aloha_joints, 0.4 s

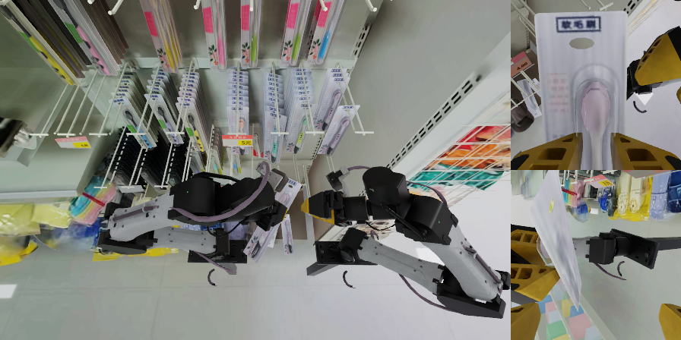R joints 52 33 61 -63 -25 63, 48 -50 806, 12 85 -51, 11 -52 -85, 80. L joints -84 47 75 -73 -12 -45, 54 37 811, 28 -66 -70, -62 -68 39, 17. Camera -158 92 1382, 49 1 -87, 1 -100 0
[-1.465, 0.824, 1.301, -1.273, -0.205, -0.788, 0.18, 0.907, 0.578, 1.067, -1.093, -0.441, 1.101, 0.85]

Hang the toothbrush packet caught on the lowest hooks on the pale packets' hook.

[-1.441, 0.758, 1.323, -1.190, -0.248, -0.586, 0.02, 1.326, 0.544, 0.894, -1.070, -0.100, 1.287, 0.86]
